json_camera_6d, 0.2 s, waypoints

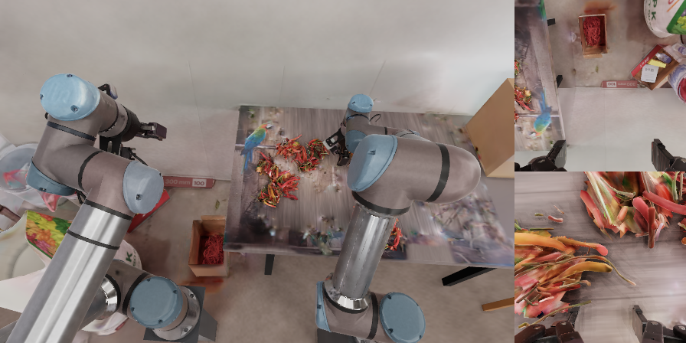R 341 -56 1223, -1 54 84, -12 83 -54, 58. L -299 -94 774, 1 8 100, -100 -6 2, 88. Camera 1011, 0 -54 -84
{"right": {"position": [0.341, -0.056, 1.223], "rotation": [0.993, 0.102, -0.060, -0.118, 0.833, -0.541], "gripper": 0.058}, "left": {"position": [-0.299, -0.094, 0.774], "rotation": [-0.058, 0.995, -0.075, -0.998, -0.057, 0.016], "gripper": 0.088}}

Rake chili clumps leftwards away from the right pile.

{"right": {"position": [0.272, -0.071, 1.232], "rotation": [0.998, 0.061, -0.034, -0.069, 0.838, -0.541], "gripper": 0.058}, "left": {"position": [-0.299, -0.094, 0.774], "rotation": [-0.058, 0.996, -0.075, -0.998, -0.057, 0.016], "gripper": 0.088}}
